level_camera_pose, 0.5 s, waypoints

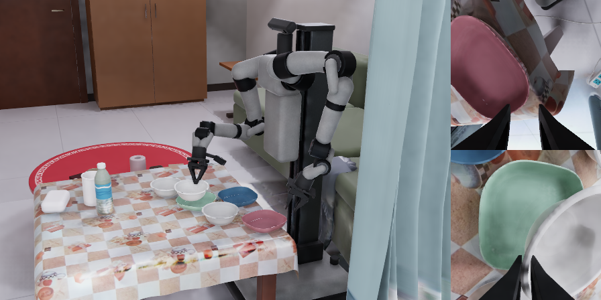R -114 790 1807, -10 91 -40, -22 -41 -89, 8. L 229 791 1576, -38 93 1, 91 37 -17, 26. Camera 873, 0 34 94, 100 0 0
R471697702490591460478459411008 L557698644462593501591537483026

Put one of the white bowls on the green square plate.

R473698704492591460482459411000 L557698644463593502591537483027
